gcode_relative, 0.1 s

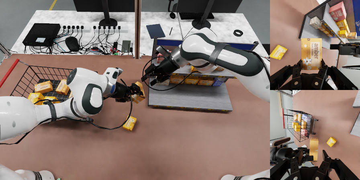R 453 -45 371, -19 69 -70, 14 -69 -71, 68. L 393 4 323, 19 -69 -70, 17 -68 71, 58. Camera -6 10 1011, 54 1 -84, 2 -100 0

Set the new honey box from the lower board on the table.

T1 G91 G1 X0.6 Y-0.1 Z-0.2 A0.0 B0.0 C0.0 S68.3
T2 G91 G1 X0.4 Y-1.4 Z-1.0 A-0.1 B0.2 C0.1 S17.9
